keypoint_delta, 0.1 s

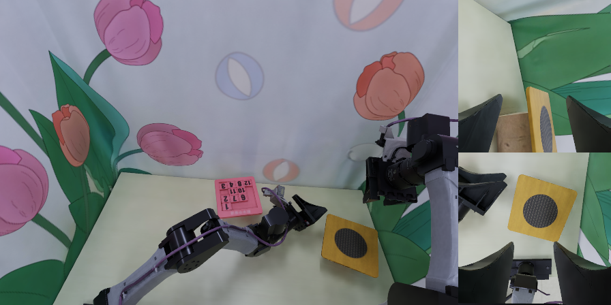R 383 510 345, 4 90 44, 99 1 -12, 49. L 303 711 424, 80 0 60, 19 -95 -25, 78. Camera 815, 1 71 71, 100 -1 0

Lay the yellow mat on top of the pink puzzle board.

R500500500495500501504500500 L501503501497503504506498493
